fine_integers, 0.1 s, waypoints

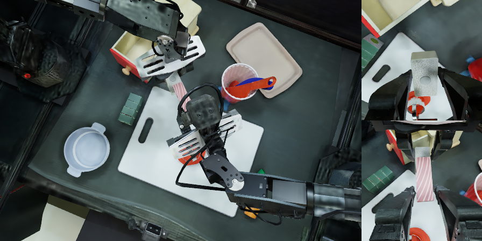R 8 32 182, 57 58 -58, 72 -69 1, 24. L 79 103 128, 0 0 -100, 71 -71 0, 35. Camera -100 15 697, 14 4 -99, 37 -93 1
827,3160,18212,-23156,-9963,-12003,2370,7873,10336,12814,-29000,-12000,-77,3523

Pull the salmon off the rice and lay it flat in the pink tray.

2770,1856,19248,-23305,-11132,-10817,1750,8545,11711,13444,-29759,-10217,-133,0
